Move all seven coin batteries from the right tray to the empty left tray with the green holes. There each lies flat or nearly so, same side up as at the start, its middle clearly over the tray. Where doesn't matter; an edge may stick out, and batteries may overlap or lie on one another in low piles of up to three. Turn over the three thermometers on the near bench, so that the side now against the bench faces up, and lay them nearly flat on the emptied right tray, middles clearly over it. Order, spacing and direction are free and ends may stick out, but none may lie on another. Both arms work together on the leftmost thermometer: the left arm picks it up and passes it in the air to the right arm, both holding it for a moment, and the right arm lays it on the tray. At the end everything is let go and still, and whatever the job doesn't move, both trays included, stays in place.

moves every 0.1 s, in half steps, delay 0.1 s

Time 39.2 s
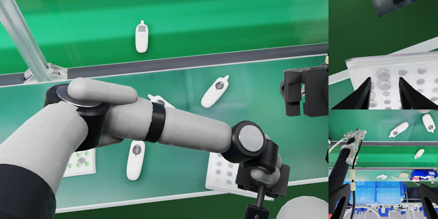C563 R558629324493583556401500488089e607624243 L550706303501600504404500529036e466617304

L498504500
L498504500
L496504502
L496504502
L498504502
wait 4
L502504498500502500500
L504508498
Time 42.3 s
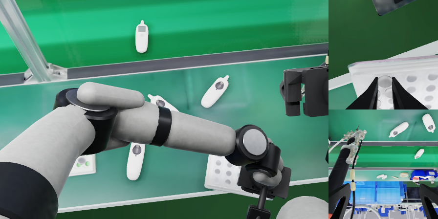C563 R558629324493583556401500488089e607624243 L552709304501600505405500530018e469619303

L496502500
L496502500
L495490493
L493482487
L468474499500502502500
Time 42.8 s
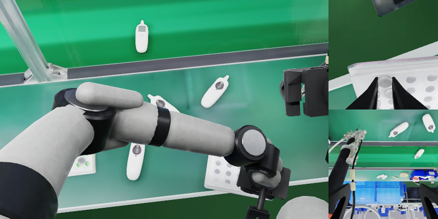C563 R558629324493583556401500488089e607624243 L550709302500600505405499530018e466617304

L451464509500504500500
L446466518
L444476518500502498500
L444482514498506496500
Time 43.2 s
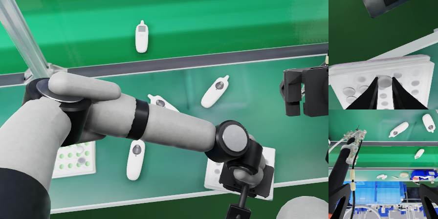C563 R558629324493583556401500488089e607624243 L538705304499600505405497532018e458612304

L442488516498506498500
L442490516
L440492514500504496500
L440494512500506498500
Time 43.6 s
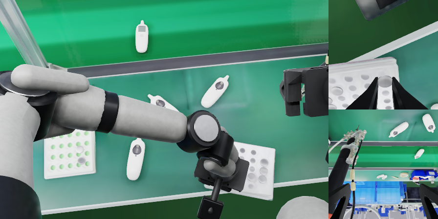C563 R558629324493583556401500488089e607624243 L525704306500600503406499535018e448606303

L438496515500506498500
L442492516500506496500
L442494514500506498500
L440496514
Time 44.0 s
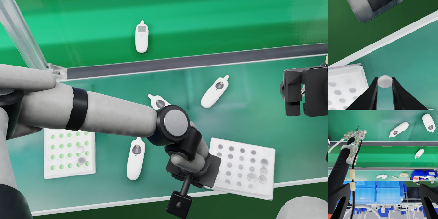C563 R558629324493583556401500488089e607624243 L511704309499600502407499538018e439600300

L440494514502506498500
L442494512500506498500
L442494514500506498500
L442494516500506498500
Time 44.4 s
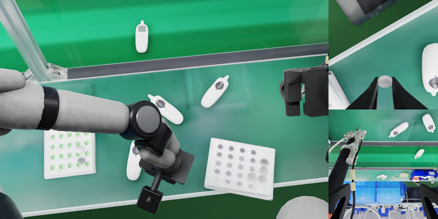C563 R558629324493583556401500488089e607624243 L498704311500600502409499541018e433596296

L442496514
L442496516500506498500
L438496517500506498500
L438496519502504500500
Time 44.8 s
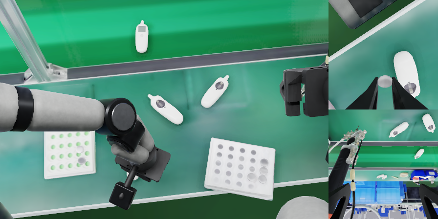C563 R558629324493583556401500488089e607624243 L485705312501600500410500545018e427592292

L435498521502504500500
L436498517500506498500
L436498519
L436496519500504500500
